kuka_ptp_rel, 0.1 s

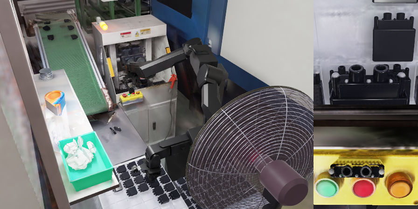R joints -67 3 -101 -57 73 -6 70, 449 -490 42, -1 1 -100, -95 -32 0, 87. L joints 23 -62 -18 65 65 3 -80, 393 596 111, 10 1 -99, 29 -96 2, 47. Camera 468 1565 1235, -9 -82 -56, -99 11 0

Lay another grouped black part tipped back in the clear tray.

R: PTP_REL {A1 -0.10, A2 0.22, A3 -0.14, A4 0.31, A5 0.22, A6 -0.06, A7 0.25}
R: GRIP(87.6)
L: PTP_REL {A1 0.90, A2 1.10, A3 -0.72, A4 -2.10, A5 -0.65, A6 -0.97, A7 0.98}
L: GRIP(36.8)
